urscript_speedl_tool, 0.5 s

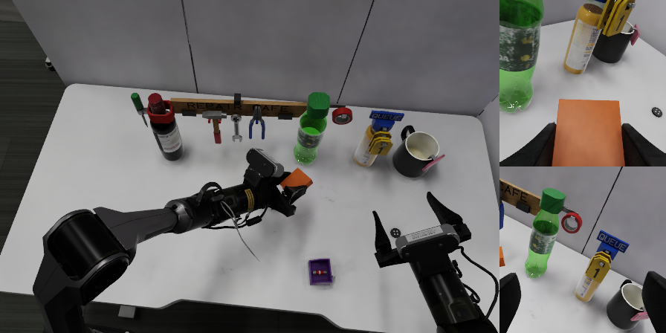R 261 633 243, -16 24 96, 92 -33 23, 86. L 94 784 363, 78 45 44, 59 -28 -76, 46. Camera 938, 0 89 46, 100 0 0

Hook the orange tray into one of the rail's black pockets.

speedl(in_tool([-0.056, -0.152, 0.047, 0.51, 0.26, -0.35]), a=5) # right
rq_move(35) # right
speedl(in_tool([0.003, 0.096, -0.083, -0.41, 0.38, -0.39]), a=5) # left
rq_move(168) # left
